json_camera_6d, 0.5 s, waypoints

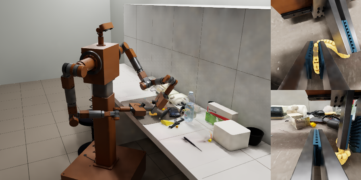R 121 156 1962, 93 4 36, 33 32 -89, 0. L 135 169 1923, -56 78 26, -3 -34 94, 7. Camera 849, 0 -94 -34
{"right": {"position": [0.121, 0.156, 1.962], "rotation": [0.149, -0.947, -0.285, 0.329, 0.319, -0.889], "gripper": 0.000}, "left": {"position": [0.135, 0.169, 1.923], "rotation": [-0.826, -0.522, -0.213, -0.030, -0.336, 0.941], "gripper": 0.007}}

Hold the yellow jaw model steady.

{"right": {"position": [0.121, 0.151, 1.961], "rotation": [0.166, -0.945, -0.281, 0.330, 0.322, -0.888], "gripper": 0.000}, "left": {"position": [0.135, 0.165, 1.922], "rotation": [-0.826, -0.522, -0.213, -0.030, -0.336, 0.941], "gripper": 0.022}}
